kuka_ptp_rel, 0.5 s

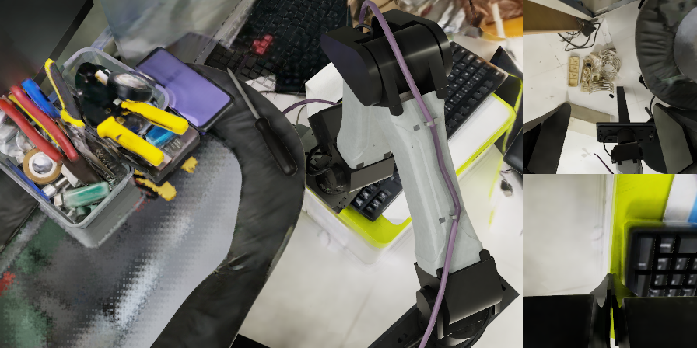R joints -18 145 41 33 -5 -28, 271 -397 176, 33 -2 -94, 18 -98 8, 0. L joints 12 86 110 -87 5 11, 276 361 702, 46 1 -89, 1 -100 0, 87. Camera 36 -37 1215, 31 -26 -92, -64 -77 0

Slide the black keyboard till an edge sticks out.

R: PTP_REL {A1 -2.16, A2 -0.17, A3 1.66, A4 -2.01, A5 -0.70, A6 -2.06}
